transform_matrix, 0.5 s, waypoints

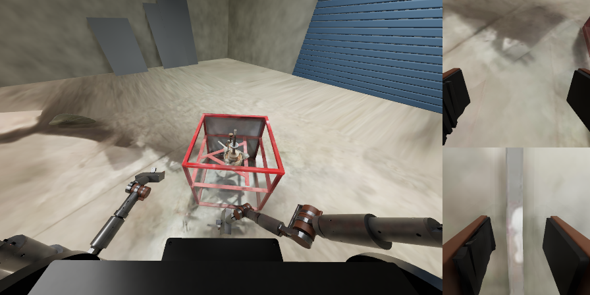R 393 10 25, 3 34 -94, 100 -8 0, 37. L 668 468 265, 75 3 -66, 2 -100 -2, 72. Base. Camera 154 0 1031, 71 1 -70, 1 -100 0
right matrix: 0.079 0.996 0.030 0.393 0.936 -0.085 0.342 0.010 0.343 0.001 -0.939 0.025; gripper: 0.037
left matrix: 0.662 0.020 0.750 0.668 -0.005 -0.999 0.031 0.468 0.750 -0.025 -0.661 0.265; gripper: 0.072
base: 0.000 0.000 0.000

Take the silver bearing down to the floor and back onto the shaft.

right matrix: 0.140 0.990 0.028 0.392 0.944 -0.142 0.298 0.010 0.299 -0.015 -0.954 0.220; gripper: 0.072
left matrix: 0.661 0.021 0.750 0.668 -0.004 -0.999 0.032 0.468 0.750 -0.024 -0.661 0.265
